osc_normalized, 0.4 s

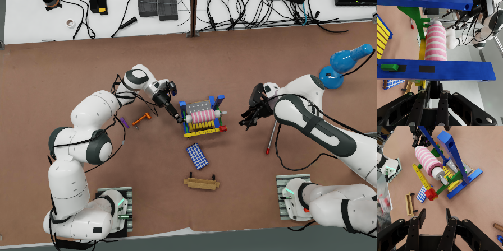R 383 -193 252, -18 54 -82, 76 -45 -46, 49. L 407 104 210, -80 -60 4, 4 1 100, 23. Camera 237 72 1203, 14 -1 -99, -7 -100 0

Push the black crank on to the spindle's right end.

[0.000, 0.000, 0.000, 0.000, 0.000, 0.000, -0.11, 0.010, 0.004, -0.073, 0.000, 0.000, 0.000, 1.00]
